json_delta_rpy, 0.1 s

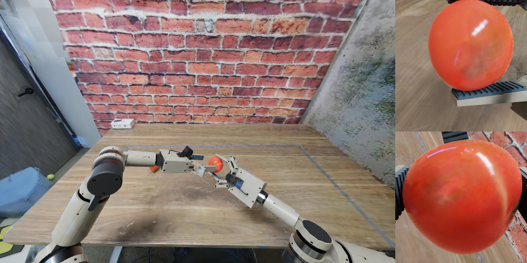R 607 -64 144, 76 65 -9, 49 -46 74, 61. L 601 -44 156, 31 -85 -42, -86 -44 25, 76. Base. Camera 254 -1 538, 82 0 -57, -1 -100 0

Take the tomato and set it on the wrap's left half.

{"right": {"grip": 0.58}, "left": {"position": {"x": 1.6, "y": -10.2, "z": -5.5}, "rotation": {"roll": 2.1, "pitch": 0.7, "yaw": 0.1}}}
